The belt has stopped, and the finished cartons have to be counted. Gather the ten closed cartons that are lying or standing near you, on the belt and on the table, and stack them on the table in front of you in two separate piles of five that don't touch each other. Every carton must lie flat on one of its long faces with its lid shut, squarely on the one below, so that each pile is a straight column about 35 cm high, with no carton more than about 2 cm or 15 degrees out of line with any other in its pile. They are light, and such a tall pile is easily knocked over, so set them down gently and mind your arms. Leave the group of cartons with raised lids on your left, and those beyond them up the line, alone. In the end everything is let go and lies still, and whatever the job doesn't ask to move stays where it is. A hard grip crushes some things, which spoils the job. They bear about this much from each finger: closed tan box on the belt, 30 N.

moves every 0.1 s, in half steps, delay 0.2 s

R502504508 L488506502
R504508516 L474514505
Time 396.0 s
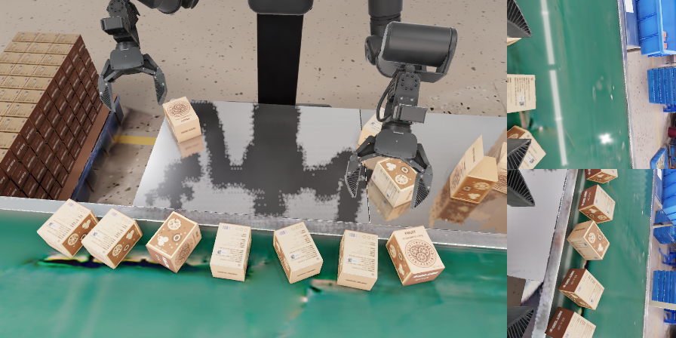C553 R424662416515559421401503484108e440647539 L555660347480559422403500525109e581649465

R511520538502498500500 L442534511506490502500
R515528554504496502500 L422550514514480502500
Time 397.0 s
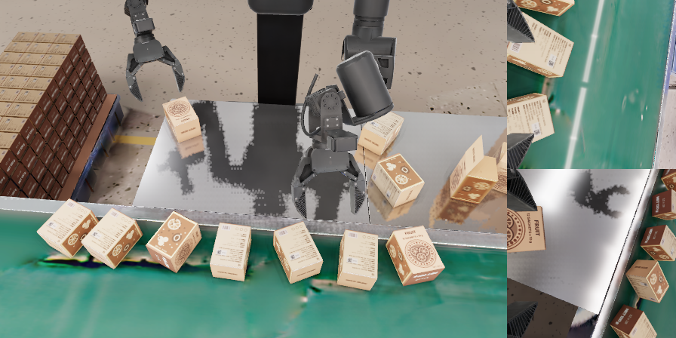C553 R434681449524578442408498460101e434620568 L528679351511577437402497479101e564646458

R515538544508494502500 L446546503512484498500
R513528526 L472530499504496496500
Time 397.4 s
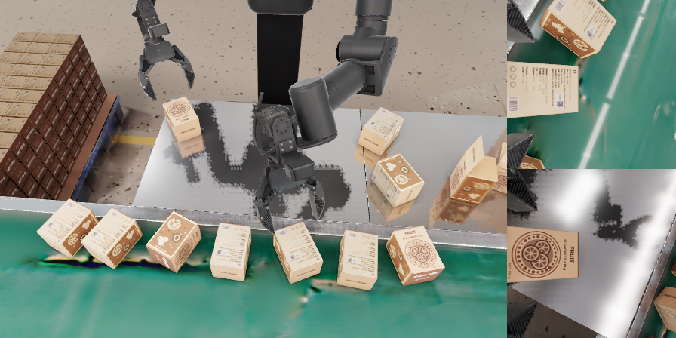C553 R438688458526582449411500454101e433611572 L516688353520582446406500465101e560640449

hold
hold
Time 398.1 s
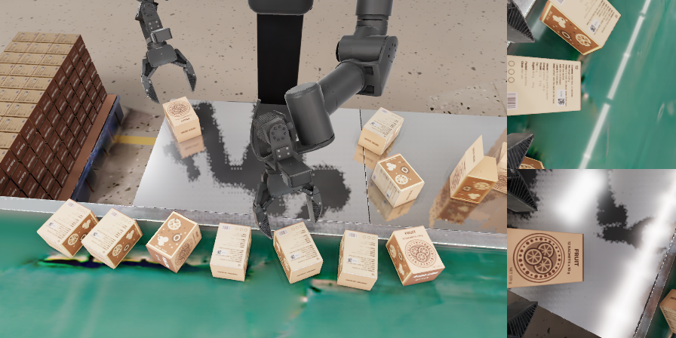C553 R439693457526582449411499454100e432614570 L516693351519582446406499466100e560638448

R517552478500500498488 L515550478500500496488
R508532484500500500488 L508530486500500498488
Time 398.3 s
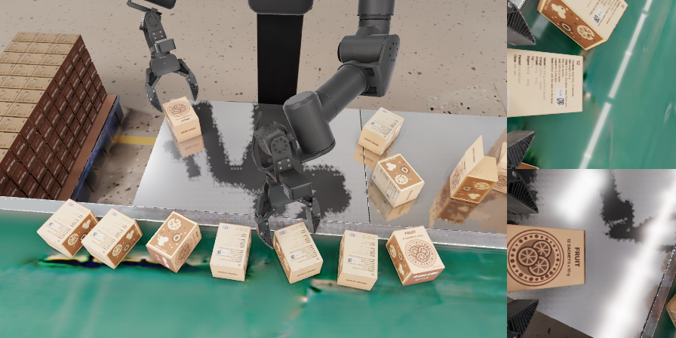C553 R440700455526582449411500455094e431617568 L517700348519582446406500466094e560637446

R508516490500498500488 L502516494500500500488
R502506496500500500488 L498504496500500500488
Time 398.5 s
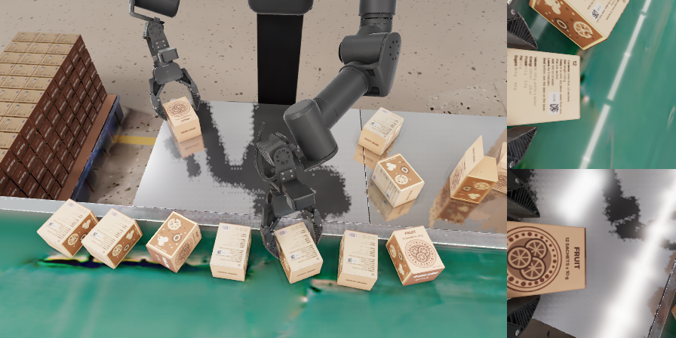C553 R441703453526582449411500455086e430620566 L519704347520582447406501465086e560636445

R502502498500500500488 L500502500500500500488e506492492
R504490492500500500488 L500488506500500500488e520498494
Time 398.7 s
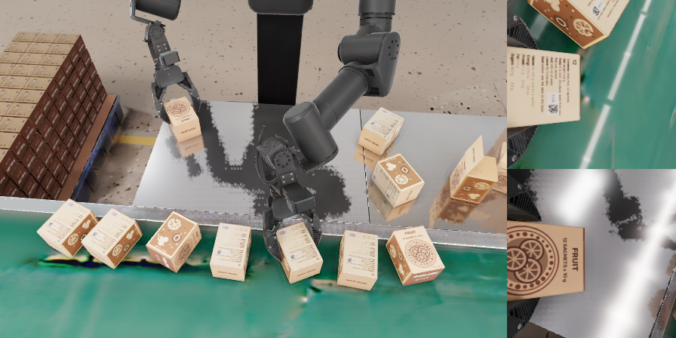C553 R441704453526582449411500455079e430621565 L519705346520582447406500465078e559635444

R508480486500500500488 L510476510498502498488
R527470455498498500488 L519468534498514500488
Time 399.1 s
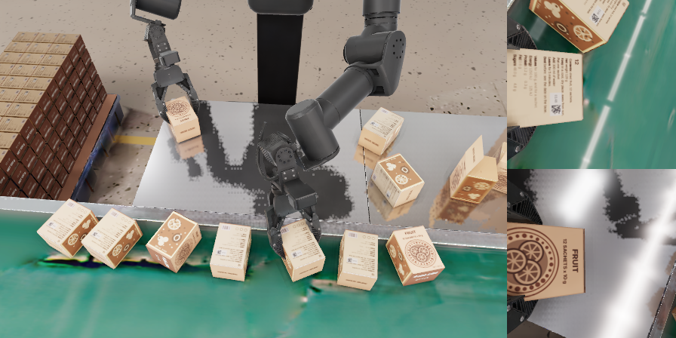C553 R443702451525583451411500455073e429624562 L520701350518582446405500469069e567637446

R575468382494484498494 L546478587498572502488e673492542
R577472372494482500504 L554484587498578498494
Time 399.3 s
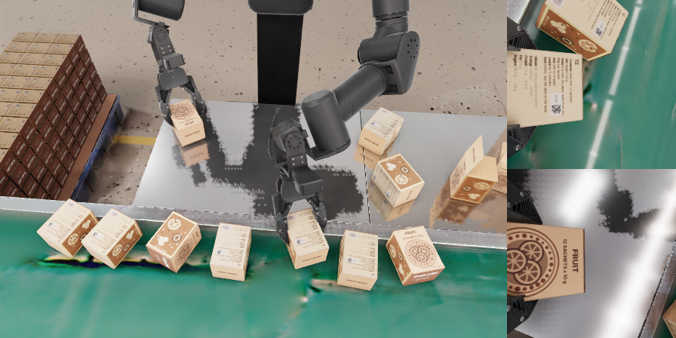C553 R449700442527583452412501453073e426631553 L523698358508583444401500486068e581639449

R577478372496482500500 L548488587500580498494
R577480372496482500500 L550490585500576498494
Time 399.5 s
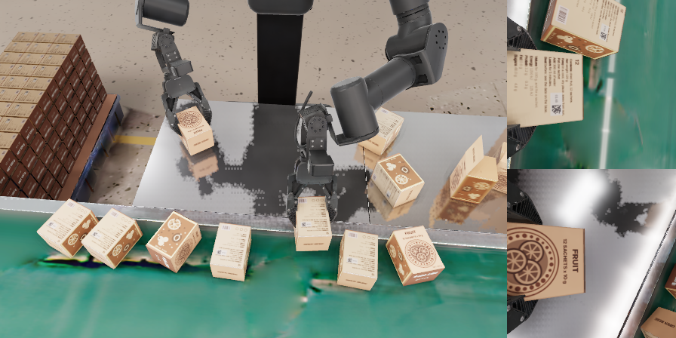C553 R456698431530583453415501448073e423639539 L529697366491582444401499514068e597636453

R577482374496482500500 L554490583498574498504
R569488388496486498500 L548494581498562498500
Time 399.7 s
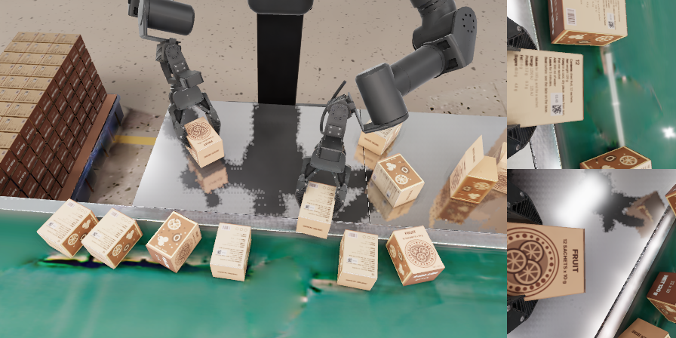C553 R464697419532583454418500443073e422645523 L533697375476582449409499542068e611629456

R562492402496488498500 L548498579498552498500
R542500435498494500500 L529504559500530500500
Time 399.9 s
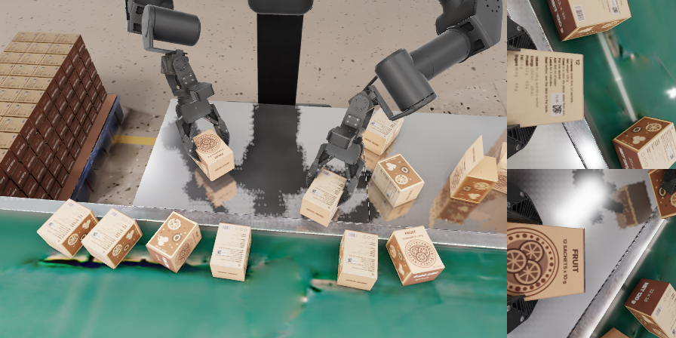C553 R470696408535582455421500439073e423647510 L539696383465582455421500562068e621621460

R527502457 L523510537500508498500
R514502482 L504506520
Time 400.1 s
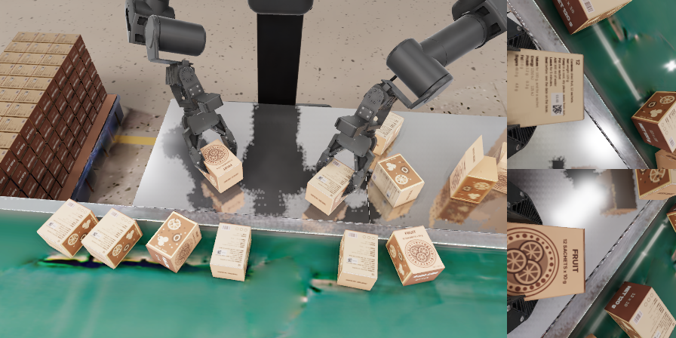C553 R475696401536582455422500437073e425648502 L543696389460582460430500571068e627617463

R504498492 L500504510
R502496496
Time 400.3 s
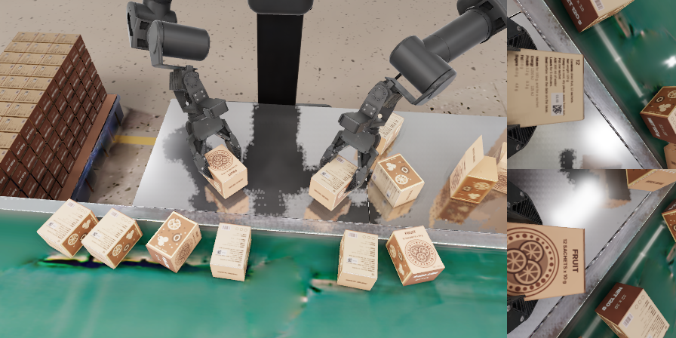C553 R476697399536582456422500437073e426648499 L543697392459582460430500572068e628616465

hold
hold
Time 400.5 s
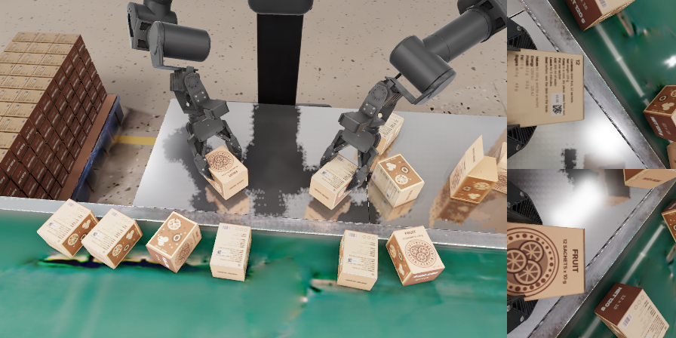C553 R476697399536582455422500437073e426649499 L543697392459582460430500572068e629616465

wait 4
R500504500 L500504500
R500508498 L500508502
R500520498 L500522504
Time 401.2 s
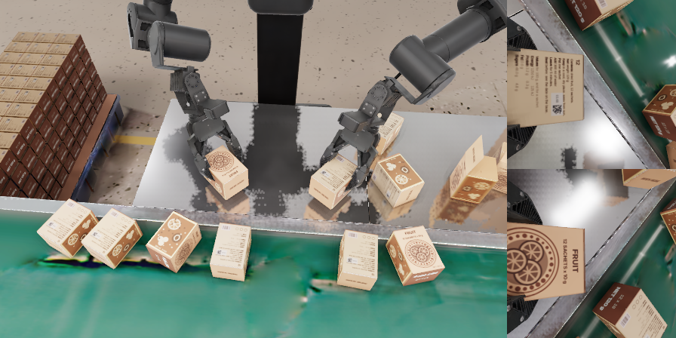C553 R477697398536582455422499437073e426649499 L543697392459582460430501572068e629616465

R500530500 L500532504502500502500
R500530502 L500534506
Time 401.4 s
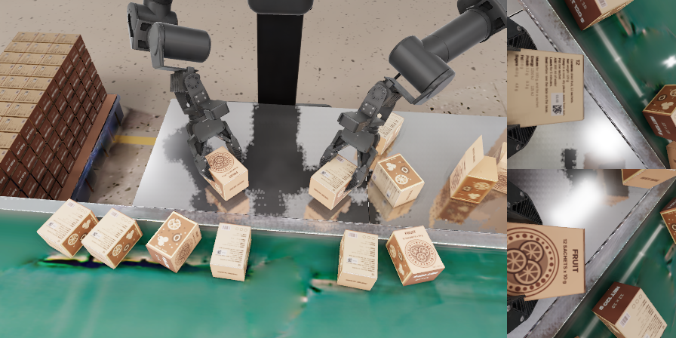C553 R477698398536582455422499437073e426649499 L543698392459582459430501572068e628616465

R500526504 L502528502
R500516502 L500518502
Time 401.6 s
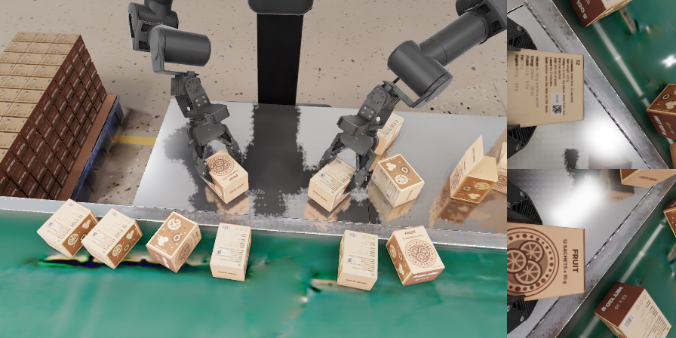C553 R476701398536582455422499437073e427649500 L543702392459582460430500572068e628617466

R500512502 L500510500
R500506502500500500523 L500506500500500500528
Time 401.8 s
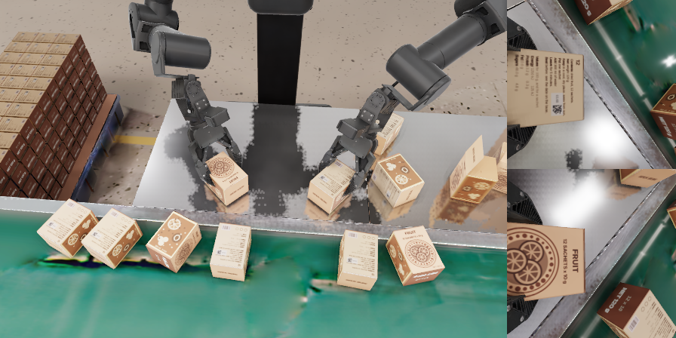C553 R476703398536582455422499437073e427649500 L543704393459582460430500572068e628618466

R500502502500500500523 L502504500500500500528
R498490504500500498519 L502494502502500500522
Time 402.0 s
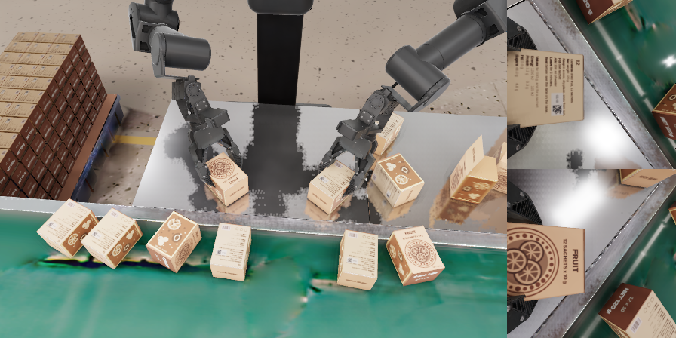C553 R476703398536582455422499437075e427649501 L543704393459582460430500572072e628618466

R498476506500500498508 L504484504502500500509
R492450508500504500500 L508458504
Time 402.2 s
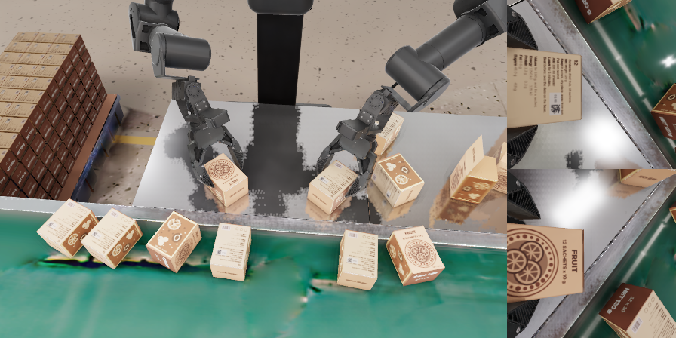C553 R477702398536581455422499437094e427649501 L543704393458582461431499572094e628618466

R492430508498508500500 L512438504500498500500
R499428474490520496500 L514434488498490500500
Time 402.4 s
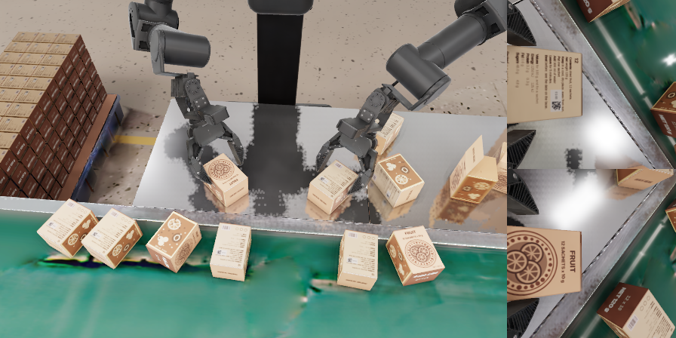C553 R476699399535582455421499438095e427649500 L543701394458582461431498572095e629616466

R505444446484530494500 L513440474498484498500
R516464416480548492505 L517456442500476498505
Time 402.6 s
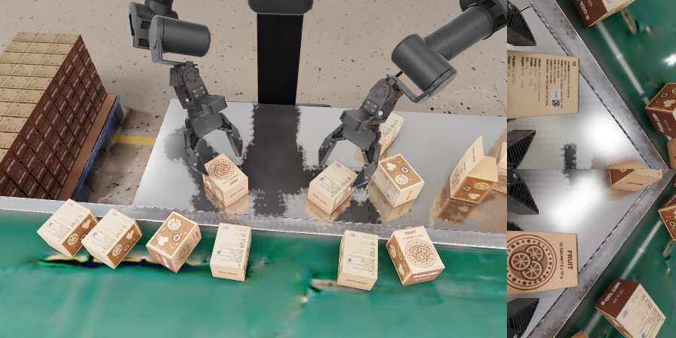C553 R475691397532580450418498443095e430650499 L544694393459582460428499570095e630614466

R521476395476562491505 L518466410498468500505
R530492415480550488500 L521480389498458500500
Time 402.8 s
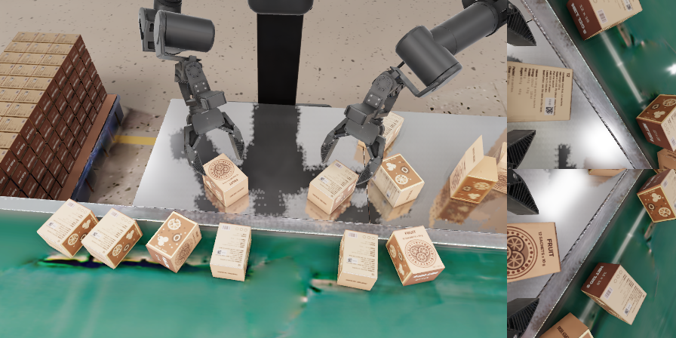C553 R474686388523575438409494458096e442653498 L546689389463582457423499564096e629614464

R525504441486538490500 L521488385500452500500e441548457
R512508436486540492500 L517496386500456500500e431548456
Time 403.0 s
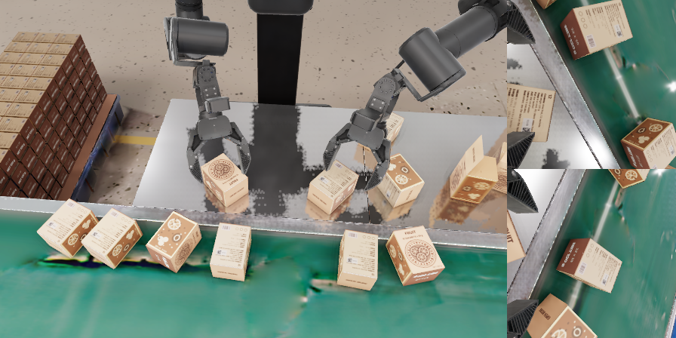C553 R478684378513568428403495477099e454655497 L548687378471582451414500551100e625617461

R508506420484546492500 L515500388500458502500
R512510414486540494500 L514506406502470502500
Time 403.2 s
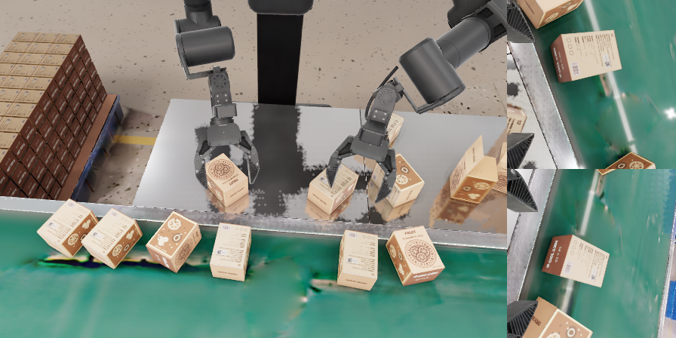C553 R479684372504564423400496492100e458655495 L550687367479582447407500537101e619621456

R520514411488532496500 L510506420500480502500
R514514434492518498500 L509506446500490500500
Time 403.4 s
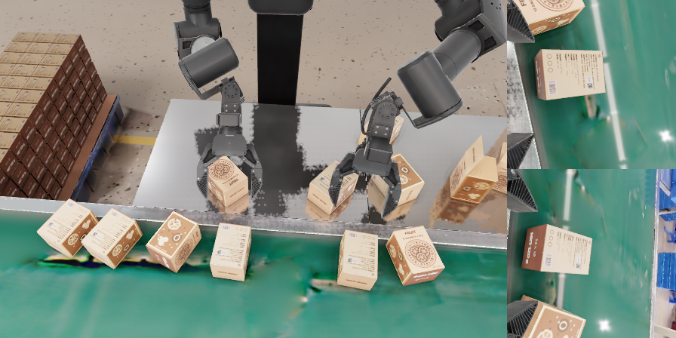C553 R480685363493560420400499508100e458654490 L551687357485582445403500526101e613623452

R511514458 L503510470
R504508482e483492474 L504506486
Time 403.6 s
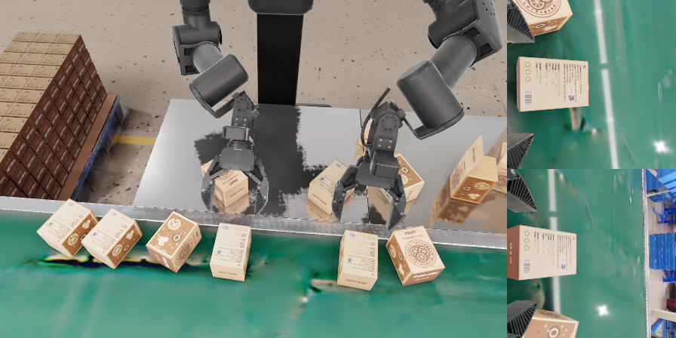C553 R481686355487557419401500516100e458652484 L552688351487582444402500521101e609624449

R502502494e484496486 L502504496
hold
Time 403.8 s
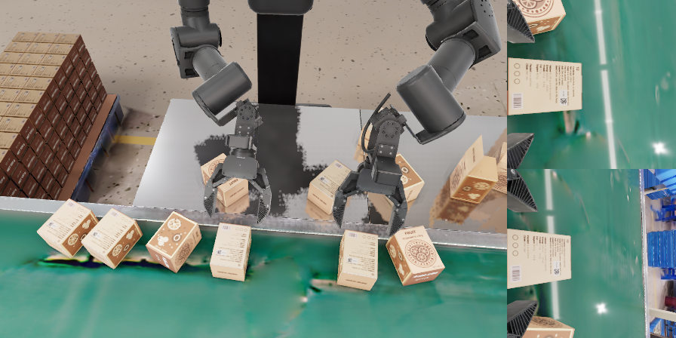C553 R482687353487557419401501516100e457651481 L553688349487582444402500521101e608623447

hold
hold
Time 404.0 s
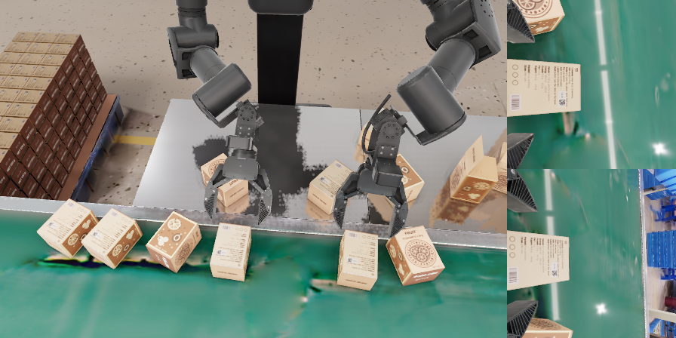C553 R482687353487557419401500516100e456651481 L552688349487582444402500521101e608623447

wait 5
R500510496 L500508496
R500518490 L498518492
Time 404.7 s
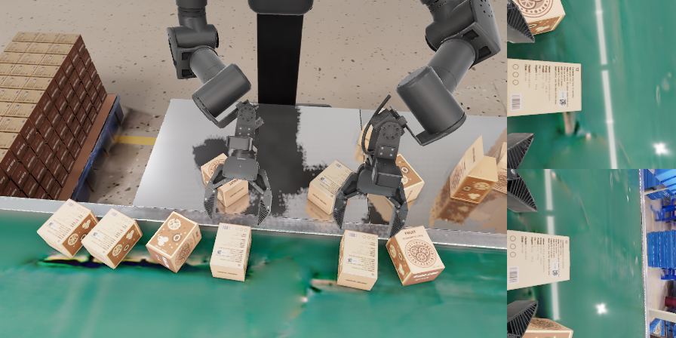C553 R482687353487557419401500516100e456651481 L553689349487582444402500521101e608623447

R497540478500500500494 L496544482500498500494
R497558468500500500494e483484464 L493564472500498500494
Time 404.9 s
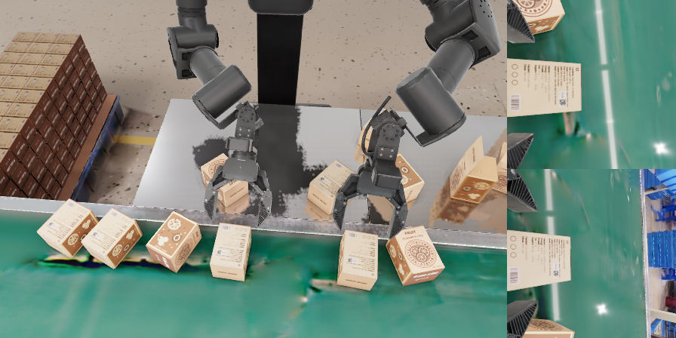C553 R482689352487557419401500516100e456651480 L552690348487582444402500522101e607624447

R495562470502500502488e481482460 L493566476502500500488
R489550470500500504488 L495556478502500500488
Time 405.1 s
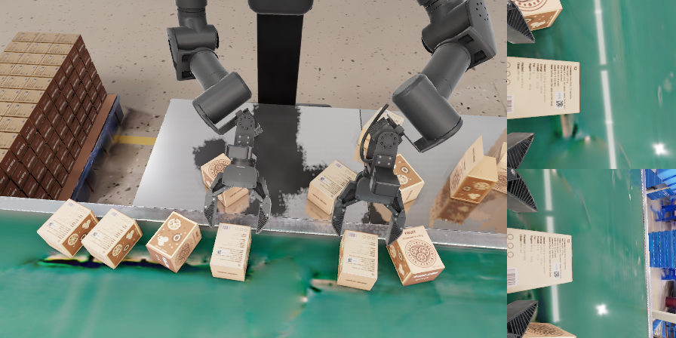C553 R482695349488557419401502516097e455650477 L552696345488582444402500521097e604625446

R498530480500498500488 L500534484500498500488
R502516490500498500488 L500518494500498500488
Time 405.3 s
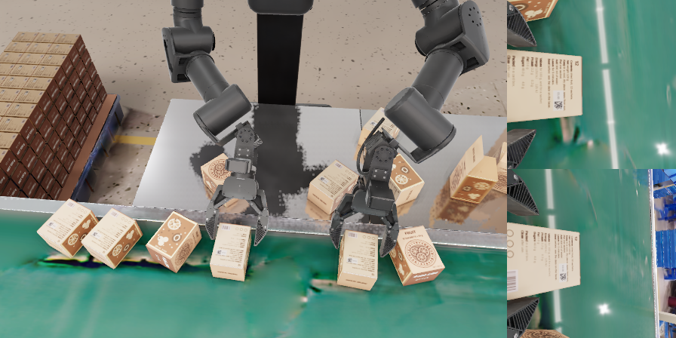C553 R480700346487557419401500517089e455648474 L551702343487582444402499522089e601626444

R502502494500500500488e486492484 L502504496500500500488
R502500498500500500488e486492488 L500502498500500500488
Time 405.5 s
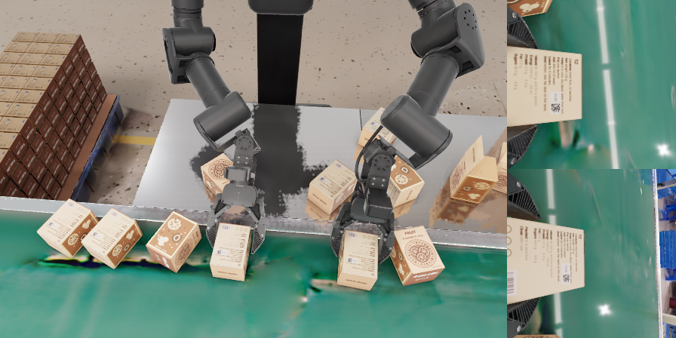C553 R480702345487557419401501516082e454647473 L551704342488582444402499521082e599626444

R498482496498500504488 L500486498500500500488
R500470500500500502488 L500474502500500500488
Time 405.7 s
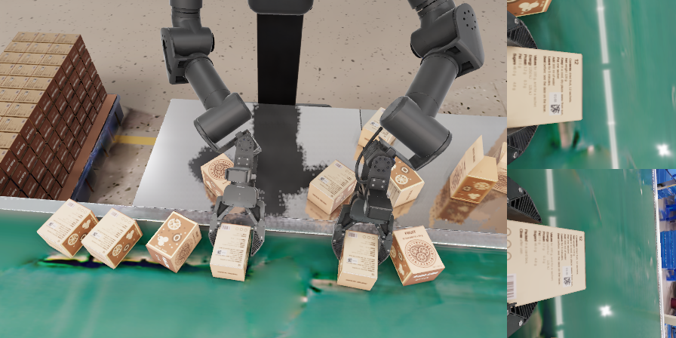C553 R481703345487558419401501516075e454647472 L551704342488582445402499521074e599626443

R502436508500492500488e454494499 L496438508498504500488
R498408514498486500488e430492502 L498408510498510500488
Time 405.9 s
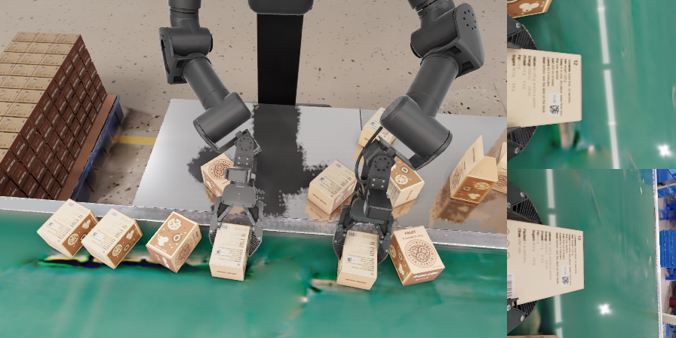C553 R481701346487558420401500516071e451647472 L551703343488583446402499521071e600625443

R491392540494468502488 L491392538496524502488
R496392570496452500488 L488390564496534502488e567474528
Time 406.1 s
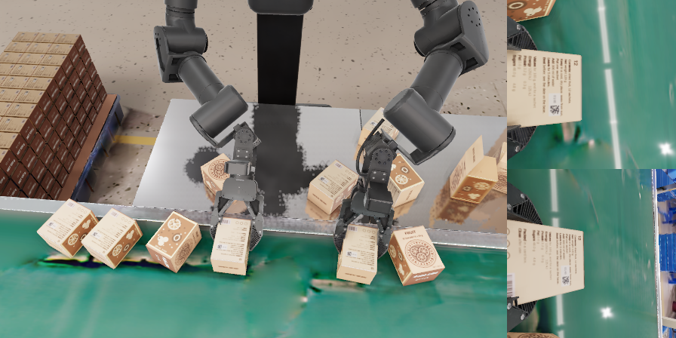C553 R480693348491559420401500512069e445646473 L550696345486583446403499525069e604623444

R485424604498442502494 L484420596496542500494e571480544
R483444618496438502494 L479446615496544502494
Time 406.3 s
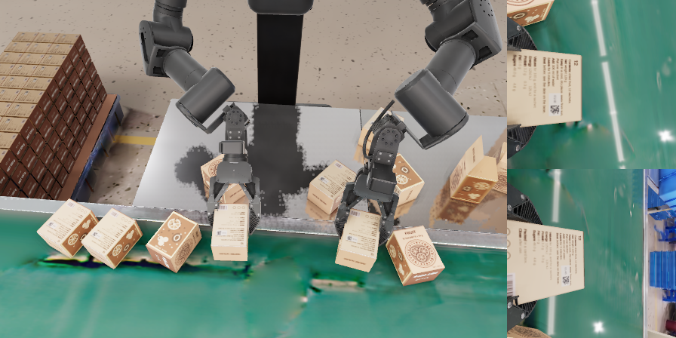C553 R482683355505558419400501494069e433644476 L549685351479583448407500536068e610621446

R477478633498440502494 L479478631498544500494
R479492637500442502504 L479490633500544500504
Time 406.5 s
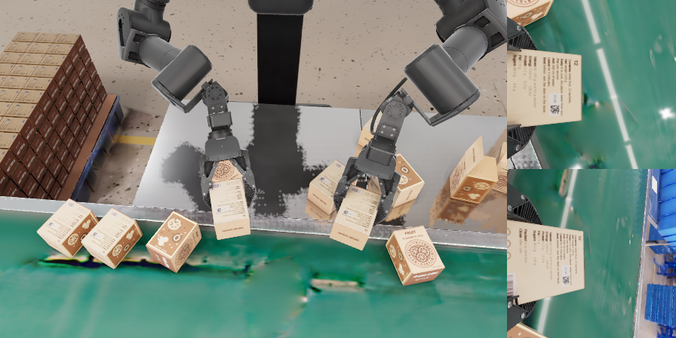C553 R481677367524557422404501471068e417639484 L547679363470582451414499551069e617618451

R477504621500456504500e414432586 L481502618500534500500
R481506605498470504500e442444577 L485506604498522498500
